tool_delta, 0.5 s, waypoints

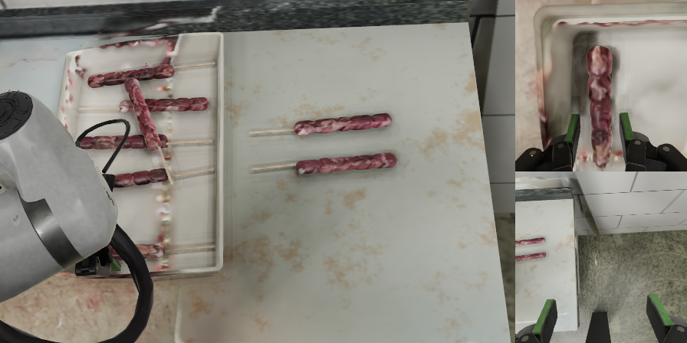R 341 306 339, 2 88 48, 100 1 -6, 91. L -311 826 356, 0 100 0, -3 0 100, 44. Camera 856, -11 86 49, 99 12 0

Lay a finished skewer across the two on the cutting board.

R500500500500500500501 L501501511
